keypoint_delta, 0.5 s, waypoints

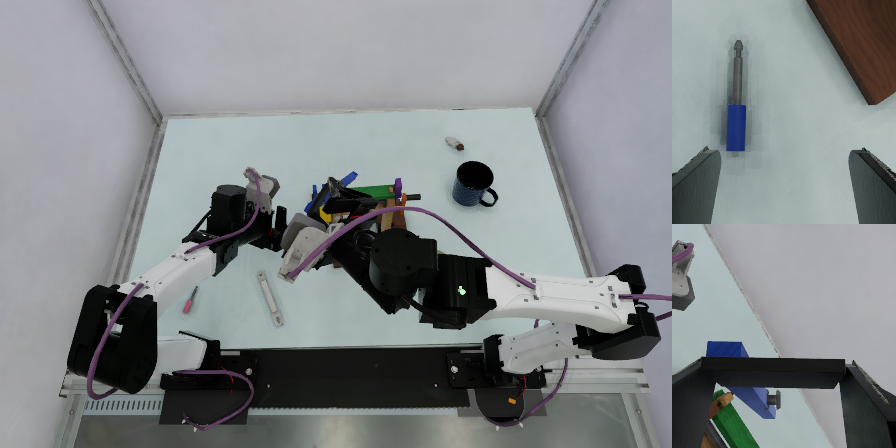R -37 531 347, -66 0 75, 51 -73 45, 56. L -162 874 491, 46 61 64, 87 -17 -47, 59. Camera 961, -2 87 50, 100 3 0

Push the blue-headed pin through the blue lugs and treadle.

R500500500521471518479529482 L492527505492500513485474523
